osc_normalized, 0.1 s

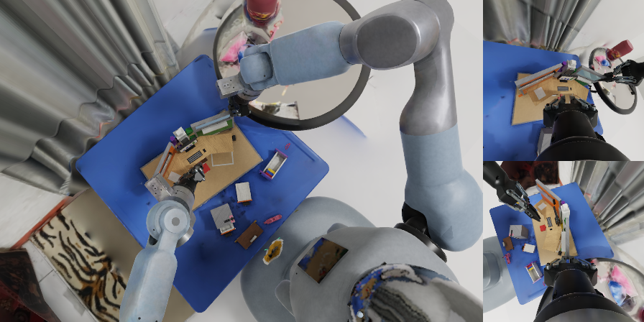R 504 -158 196, 12 24 -96, 90 -44 0, 10. L 468 20 183, 28 -50 -82, -26 -86 44, 16. Camera 267 52 1304, 10 -11 -99, -73 -69 0

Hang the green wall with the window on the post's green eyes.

[0.005, 0.001, -0.014, 0.000, -0.002, 0.005, 1.00, 0.000, 0.000, 0.000, 0.000, 0.000, 0.000, 0.70]
